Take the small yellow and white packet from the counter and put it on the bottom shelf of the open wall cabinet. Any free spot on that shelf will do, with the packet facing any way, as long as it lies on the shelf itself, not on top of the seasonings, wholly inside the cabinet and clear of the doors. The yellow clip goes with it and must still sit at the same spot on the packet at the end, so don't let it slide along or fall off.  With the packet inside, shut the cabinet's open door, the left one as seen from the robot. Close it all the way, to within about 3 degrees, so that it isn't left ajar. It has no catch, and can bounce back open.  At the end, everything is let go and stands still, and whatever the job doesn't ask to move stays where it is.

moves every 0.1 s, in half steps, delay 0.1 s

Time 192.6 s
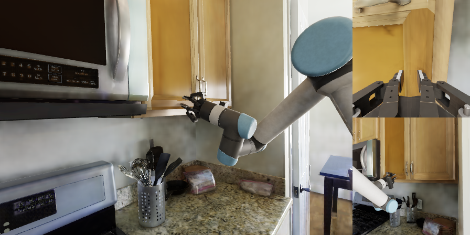C502 R510489446432465565475594524038

R525460473500500500540
R525460473500500500540
R525460473500500500537
R525460473500500500526
R519470480500500500512
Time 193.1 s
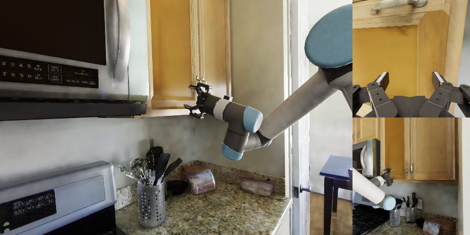C502 R514483443432465565475594524080

R514478483500500500505
R509486489
R506492492
R503496495
R503496495
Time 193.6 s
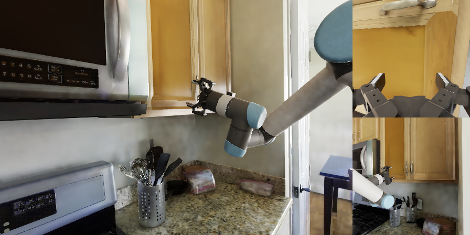C502 R515481441432465565475594524085

R501498496
hold
hold
hold
hold
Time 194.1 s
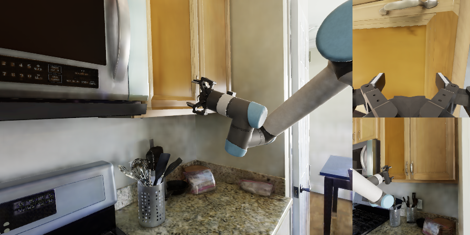C502 R516481441432465565475594524085

hold
hold
hold
hold
hold
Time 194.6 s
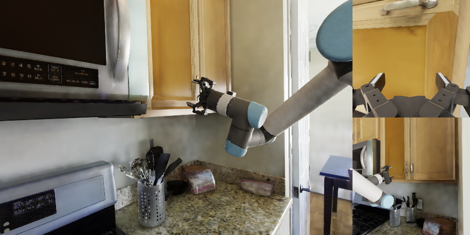C502 R516481441432465565475594524085

hold
hold
hold
hold
hold
